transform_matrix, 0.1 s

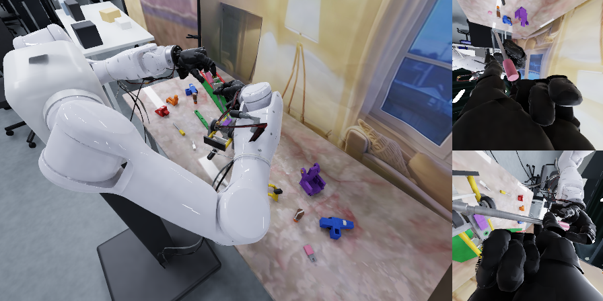R 404 8 348, -53 84 9, -61 -45 65, 6, tips -7 -142 174, -8 -161 176, -18 -134 104, -4 -136 98, 14 -135 95. L 401 49 379, -21 -91 -36, 82 -36 44, 29, tips 8 134 195, 9 174 183, 1 131 108, 14 131 99, 30 132 94. Camera 39 -550 773, 39 54 -75, 81 -59 0
right matrix: -0.586 -0.613 -0.530 0.404 -0.291 -0.451 0.844 0.008 -0.756 0.649 0.086 0.348; gripper: 0.006; thumb: -0.007 -0.142 0.174; index: -0.008 -0.161 0.176; middle: -0.018 -0.134 0.104; ring: -0.004 -0.136 0.098; little: 0.014 -0.135 0.095
left matrix: 0.531 0.820 -0.212 0.401 0.198 -0.364 -0.910 0.049 -0.824 0.442 -0.356 0.379; gripper: 0.029; thumb: 0.008 0.134 0.195; index: 0.009 0.174 0.183; middle: 0.001 0.131 0.108; ring: 0.014 0.131 0.099; little: 0.030 0.132 0.094

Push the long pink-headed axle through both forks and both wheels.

right matrix: -0.587 -0.612 -0.529 0.404 -0.291 -0.451 0.844 0.008 -0.755 0.650 0.086 0.347; gripper: 0.000; index: -0.008 -0.161 0.177
left matrix: 0.528 0.822 -0.214 0.401 0.194 -0.362 -0.912 0.043 -0.827 0.440 -0.351 0.373; gripper: 0.027; thumb: 0.009 0.135 0.195; index: 0.010 0.173 0.183
